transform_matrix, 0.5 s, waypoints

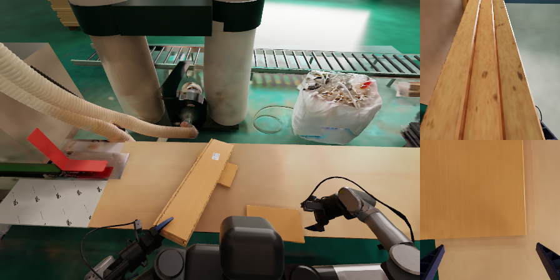R 295 -405 53, 4 36 -93, 100 -8 1, 102. L 205 257 159, 74 -65 -19, 19 -7 98, 55. Camera -48 62 1046, 65 4 -76, 4 -100 -1
right matrix: 0.070 0.997 0.038 0.295 0.931 -0.079 0.355 -0.405 0.357 0.010 -0.934 0.053; gripper: 0.102
left matrix: 0.647 0.186 0.739 0.205 0.760 -0.073 -0.646 0.257 -0.066 0.980 -0.189 0.159; gripper: 0.055

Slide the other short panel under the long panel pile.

right matrix: 0.058 0.998 0.022 0.261 0.937 -0.063 0.343 -0.425 0.343 0.001 -0.939 0.052
left matrix: 0.647 0.187 0.739 0.205 0.760 -0.073 -0.646 0.257 -0.066 0.980 -0.189 0.158; gripper: 0.015
